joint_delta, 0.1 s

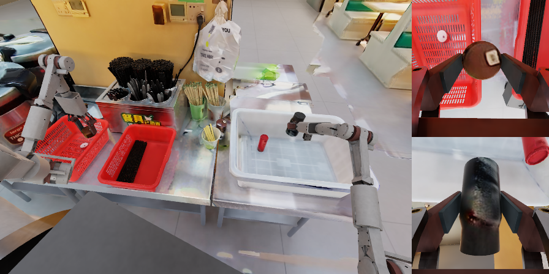R joints 146 -100 -94 -47 12 56 162, 865 -59 202, 69 33 -65, -43 90 -1, 51. L joints -104 -52 68 -95 -33 122 4, 442 768 187, 0 0 -100, 21 -98 0, 54. Torso joints 632. Base. Head 26 47. Camera 107 27 804, 62 30 -73, 44 -90 1

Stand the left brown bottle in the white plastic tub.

R476483563543470444444460 L527541456561485462564459 B500500500
